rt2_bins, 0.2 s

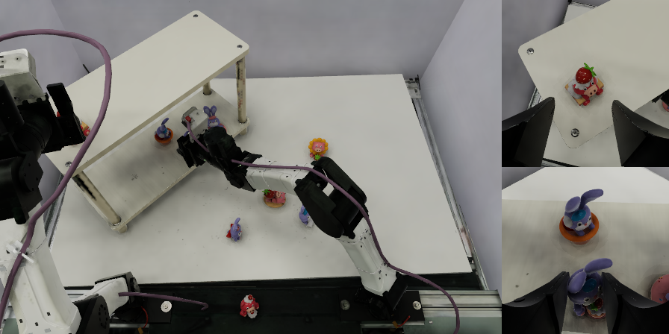R 411 191 106, 62 74 -26, 76 -65 -4, 35. L 239 358 434, 88 20 -43, 22 -97 0, 64. Camera -165 9 952, 51 0 -86, -1 -100 0

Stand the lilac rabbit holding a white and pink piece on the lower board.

0 128 128 127 128 128 128 255 128 128 128 128 128 128 58
